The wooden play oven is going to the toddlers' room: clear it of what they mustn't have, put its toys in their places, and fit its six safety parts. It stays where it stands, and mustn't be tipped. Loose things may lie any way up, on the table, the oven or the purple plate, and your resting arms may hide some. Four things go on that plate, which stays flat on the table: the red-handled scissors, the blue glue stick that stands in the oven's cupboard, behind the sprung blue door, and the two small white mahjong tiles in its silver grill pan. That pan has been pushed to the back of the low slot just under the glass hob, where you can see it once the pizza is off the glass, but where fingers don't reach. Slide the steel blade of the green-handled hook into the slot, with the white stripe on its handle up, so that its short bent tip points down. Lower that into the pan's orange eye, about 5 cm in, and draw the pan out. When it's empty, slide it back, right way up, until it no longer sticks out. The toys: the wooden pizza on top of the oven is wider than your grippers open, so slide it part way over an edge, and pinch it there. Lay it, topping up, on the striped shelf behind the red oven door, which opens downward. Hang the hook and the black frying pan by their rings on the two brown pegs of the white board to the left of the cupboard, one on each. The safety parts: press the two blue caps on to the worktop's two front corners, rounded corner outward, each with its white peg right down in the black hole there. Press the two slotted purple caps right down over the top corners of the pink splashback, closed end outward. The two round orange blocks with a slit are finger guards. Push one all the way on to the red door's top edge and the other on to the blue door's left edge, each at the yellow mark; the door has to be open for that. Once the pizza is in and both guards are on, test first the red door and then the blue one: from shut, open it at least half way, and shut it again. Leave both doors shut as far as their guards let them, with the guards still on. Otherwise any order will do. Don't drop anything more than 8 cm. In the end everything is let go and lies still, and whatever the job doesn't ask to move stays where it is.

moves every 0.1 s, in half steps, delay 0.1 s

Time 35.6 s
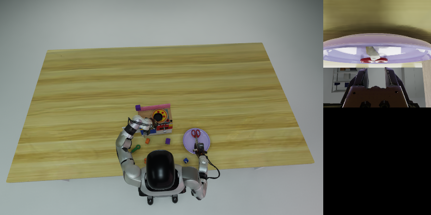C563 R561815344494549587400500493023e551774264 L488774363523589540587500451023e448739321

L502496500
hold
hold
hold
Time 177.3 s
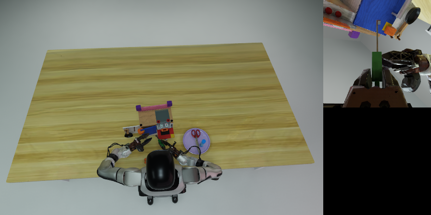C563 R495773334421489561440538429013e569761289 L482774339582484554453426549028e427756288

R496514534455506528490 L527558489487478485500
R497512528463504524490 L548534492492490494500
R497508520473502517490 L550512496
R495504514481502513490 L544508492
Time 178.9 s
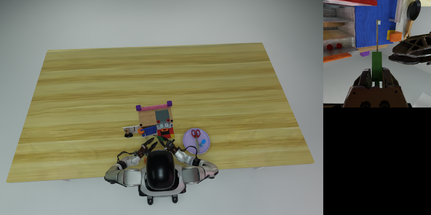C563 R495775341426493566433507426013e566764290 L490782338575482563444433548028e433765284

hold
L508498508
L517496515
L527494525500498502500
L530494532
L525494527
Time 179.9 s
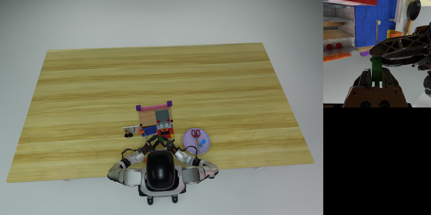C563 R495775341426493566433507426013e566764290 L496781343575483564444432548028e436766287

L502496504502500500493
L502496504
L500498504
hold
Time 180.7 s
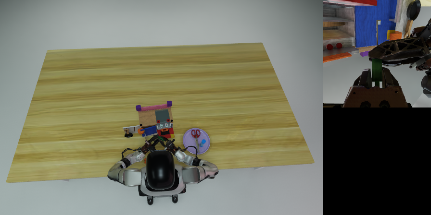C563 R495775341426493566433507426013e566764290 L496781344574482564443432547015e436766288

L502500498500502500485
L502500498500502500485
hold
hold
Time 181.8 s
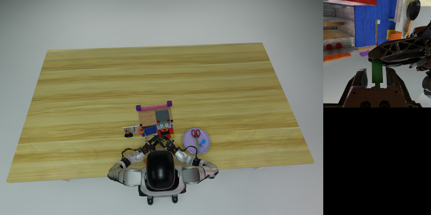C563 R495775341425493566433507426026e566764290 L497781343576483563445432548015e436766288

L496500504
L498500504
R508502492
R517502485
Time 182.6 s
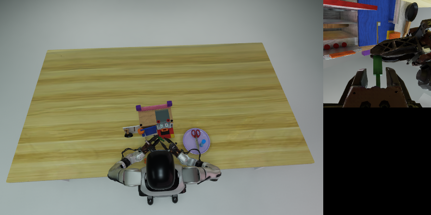C563 R500776336426494567433506426026e569762287 L496781343575483563444432547015e435766288

R511498489 L490490492
R506502492 L481482485
R502502496 L461468472498494494490
R502504496 L450462467495488488490
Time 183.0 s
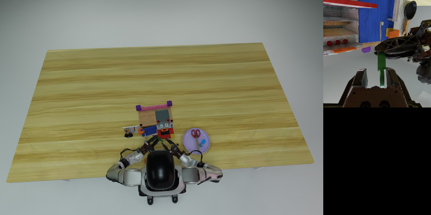C563 R501775335426493567433506426026e570760285 L492778340574483565443433547015e432764284

R502504498 L441474475491478480490
R502504498 L444488489489470471490
L448504497488466467490
L448514501486464467490
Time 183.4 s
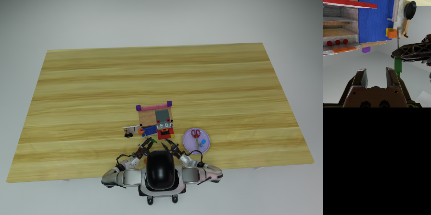C563 R502775335426493567433506426026e570760285 L483776338560478577428444541015e430763278

L448522503483464469490
L448524503483464469490
L450526504483464469490
L450526504483464469490
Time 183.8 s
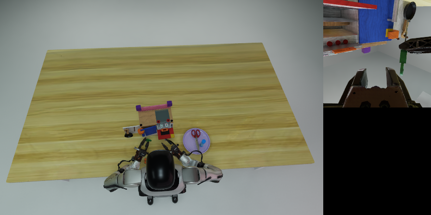C563 R502776335426493567433506426026e570760285 L475780339537477590411463527015e433766274

L450528502483464469490
L450528502483464469490
L450530502483464469490
L450530502483466469490
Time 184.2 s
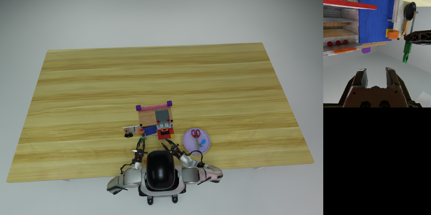C563 R502776335426493567433506426026e570760285 L466784341512480597402482508015e437769271

L450530508481466469490
L449528514481466469490
L460520530487476479490
L476512545493486488490
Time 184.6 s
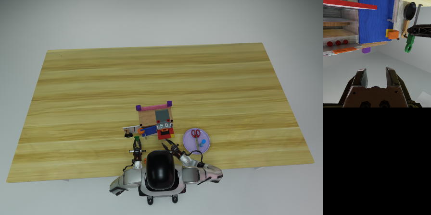C563 R502776335426493567433506426026e570760285 L457788344489489599401500489015e439770271

L488510543496496498490
L495514530
L497512512
L502508502
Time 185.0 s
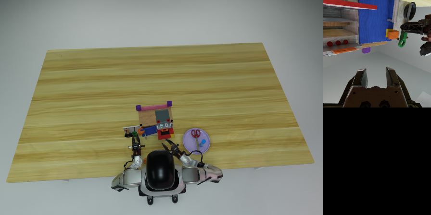C563 R502776335426493567433506426026e570760285 L455789351486491599401501486015e440772275

L502504498
L504502498
L504500498
L504500498
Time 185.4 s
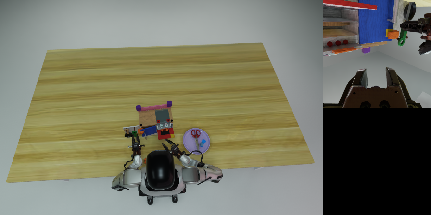C563 R502776335426493567433506426026e570760285 L455790351486491599401501486015e441772275

L504500496
L502500496
L502500498
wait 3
L500502504
L498504510
L495506516
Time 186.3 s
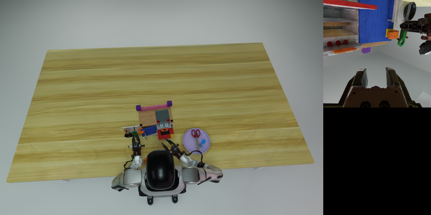C563 R502776335426493567433506426026e570760285 L456790351487491599401500487015e441772276

L493506518498498498490
L493504518
L493504520
L493504524
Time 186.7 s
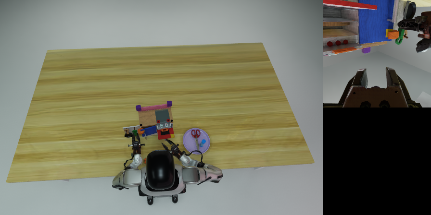C563 R502776335426493567433506426026e570760285 L455791354488492599401500488015e442772278

L493506526
L493508522
L493510516
L492506508
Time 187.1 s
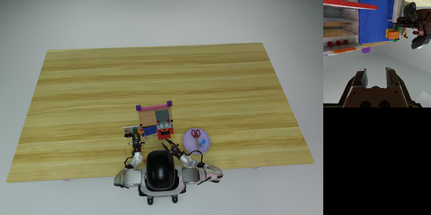C563 R502776335426493567433506426026e570760285 L455792357487492599401500487015e443773280

L494502506
L496498504
L498498504
L498498504
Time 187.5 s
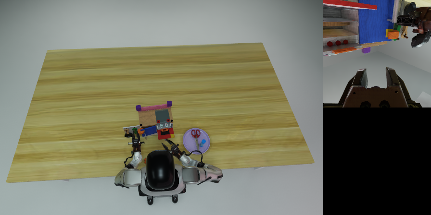C563 R502776335426493567433506426026e570760285 L454793357487492599401500487015e444773280

L498498504
L498498504
hold
hold
hold
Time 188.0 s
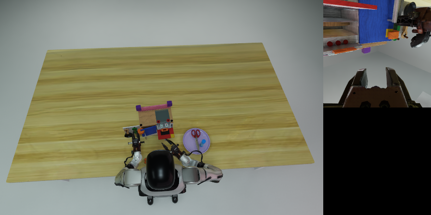C563 R502776335426493567433506426026e570760285 L454793358487492599401501487015e444773281

hold
L500502500
L500504500
hold
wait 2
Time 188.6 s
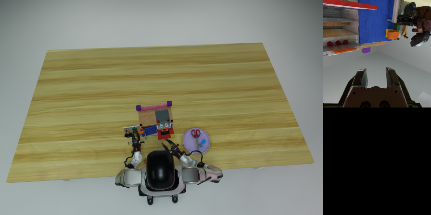C563 R502776335426493567433506426026e570760285 L454793358486492599401501486015e444773281

hold
L500498500500500500514
L500500500500500500512
L500500500500500500510
hold
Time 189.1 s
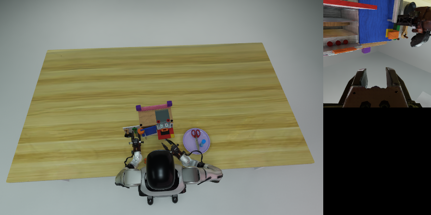C563 R502776335426493567433506426026e570760285 L454793358487492599401501487026e444773281

hold
hold
hold
hold
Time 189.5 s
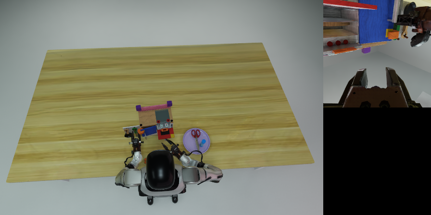C563 R502776335426493567433506426026e570760285 L454793358487492599401501487026e444773281

hold
hold
hold
hold
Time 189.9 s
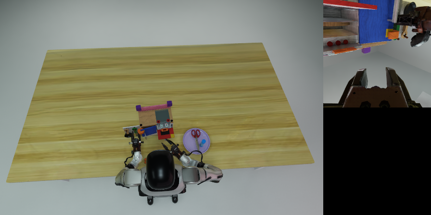C563 R502776335426493567433506426026e571760285 L454793358486492599401501486026e444773280

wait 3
R498498502504496492500 L503500486
R498496504507490486500 L503502474
R496490510515478471500 L508502458
R493488514522470459500 L513502449
R493486518527462447500 L514500457
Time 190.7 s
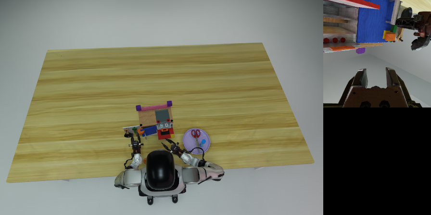C563 R501775335418500557445523420026e572755289 L454794352486493599401501486026e443773277

R493486520529458443500 L514498469
R493486522529456441500 L509498484
R495488524531456439500 L506500490
R497488524531456439500 L504502494
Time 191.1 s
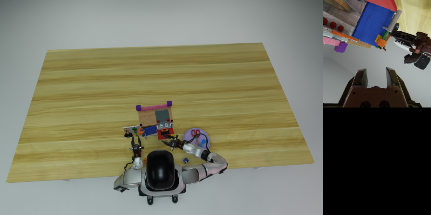C563 R499772338409522534481551416026e574746297 L455794348486492599401501486026e443773274

R501488526533456438500 L504502494
R503488530533458438500 L504504494
R504488532533460436500 L504504494
R504488534533460438500 L504502496
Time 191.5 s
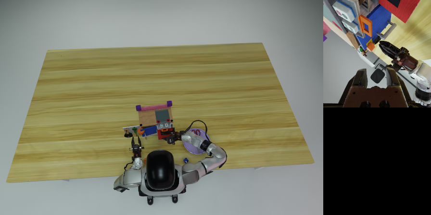C563 R498770341415551514527565429026e571739306 L455794348486492599401501486026e443773274

R506490536535460438500
R508496538533460438500
R508496538533458436500
R508496540533458436500
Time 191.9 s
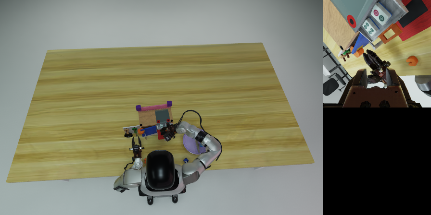C563 R498770345436577506567559456026e563734315 L456794348487492599401501487026e443773274

R508494542535460436500
R508494542535460438500
R508492542535460438500
R508492538533464444500
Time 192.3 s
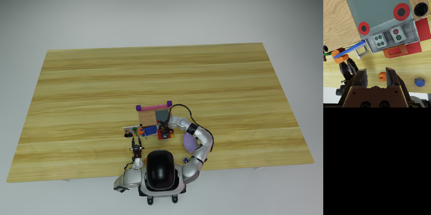C563 R498770350468594509594533488026e552729323 L456794348487492599401501487026e443773274

R508490536531468449500
R506490532524476459500
R505488530522478467500
R503486524517486477500e468464502
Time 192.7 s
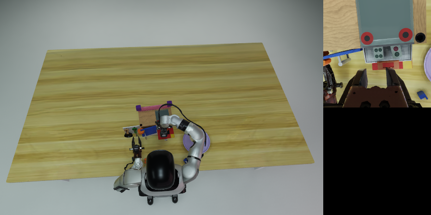C563 R499771354491598519599507510026e543725326 L456794348487492599401501487026e443773274

R501486520513490483500e476464499
R499488512508496492500
R496492506
R496486508
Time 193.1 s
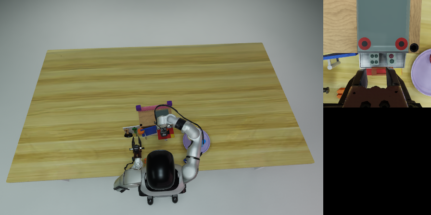C563 R501771355498597523599498515026e540722326 L456794348487492599401501487026e443773274

R494486508
R494486508
R496488506
R496492504
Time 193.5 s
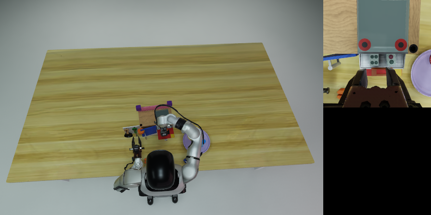C563 R500770356498597524599498515026e540721326 L456794348487492599401501487026e443773274

R496494502
R498496502
hold
hold
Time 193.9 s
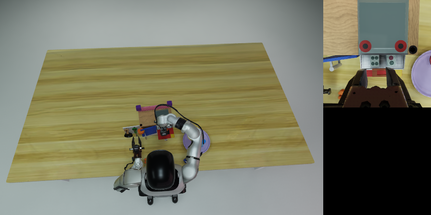C563 R500769356497597525599499515026e540721326 L456794348487492599401501487026e443773274

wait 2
R498514502
R498528506
R499546512
R503554514
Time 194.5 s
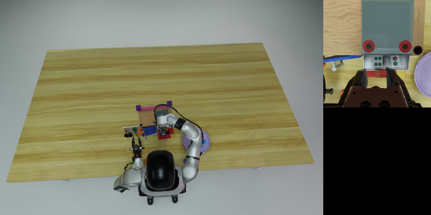C563 R499772357495597524599501515026e539723326 L456794348487492599401501487026e443773274

R505546512
R507532510
R508518508
R508512504
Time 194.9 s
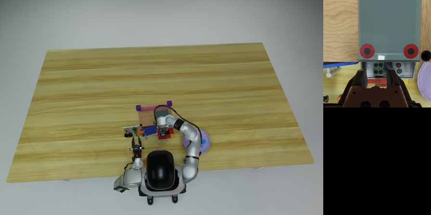C563 R498778358496597524599501515026e538725327 L456794348487492599401501487026e443773274

R506510502
R506508500
R506508500498500496482
R508508498498500496482
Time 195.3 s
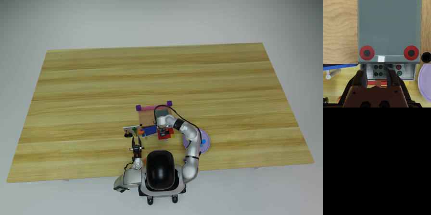C563 R498778359496597524599500515019e538726327 L456794348487492599401501487026e443773274

R506506500498500498489
R504504498
R504504498
R504504500
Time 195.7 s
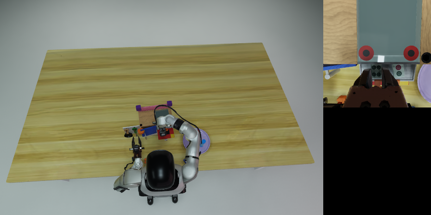C563 R499778359496597524599501515012e537726327 L456794348487492599401501487026e443773274

R502504498500500498505
R502504498
R502504498
R502504498
R502504500
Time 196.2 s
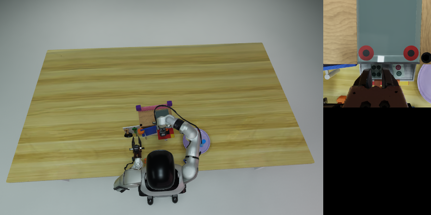C563 R499778359496597524599500515013e538726327 L456794348487492599401501487026e443773274

R502504500
R502504498
R502504498
R502504498
R502504500
R502504500
R502504498
R502504498
R502494494
R504482490
R513464479498502498500
R513444473498504500500
R546448458490508500500
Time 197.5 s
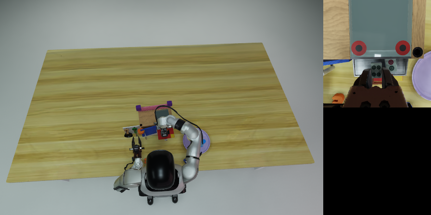C563 R503775356501597523599496513012e543724326 L456794348487492599401501487026e443773274

R579464444482514499500
R609504449476520505500
R610534459474522509500e582498458
R599574481486528507500e562518465
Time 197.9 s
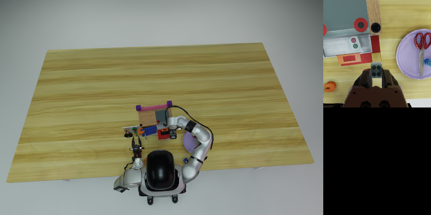C563 R522774349503599511600497500012e555723321 L456794348487492599401501487026e443773274

R586598494496532504500
R576618510508536500500
R569618523514538501500
R565616529518538499500
